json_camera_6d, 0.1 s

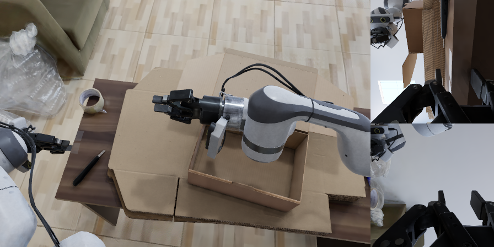R -72 -51 761, -99 -13 6, 0 -47 -88, 40. L -422 81 1054, 99 7 -7, 3 44 90, 43. Camera 966, 0 -46 -89
{"right": {"position": [-0.072, -0.051, 0.761], "rotation": [-0.141, 0.876, -0.462, 0.004, -0.466, -0.885], "gripper": 0.040}, "left": {"position": [-0.422, 0.081, 1.054], "rotation": [-0.096, 0.893, -0.439, 0.031, 0.444, 0.896], "gripper": 0.043}}

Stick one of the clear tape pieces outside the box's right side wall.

{"right": {"position": [-0.072, -0.051, 0.761], "rotation": [-0.141, 0.876, -0.462, 0.004, -0.466, -0.885], "gripper": 0.039}, "left": {"position": [-0.421, 0.086, 1.044], "rotation": [-0.132, 0.876, -0.463, 0.001, 0.467, 0.884], "gripper": 0.042}}
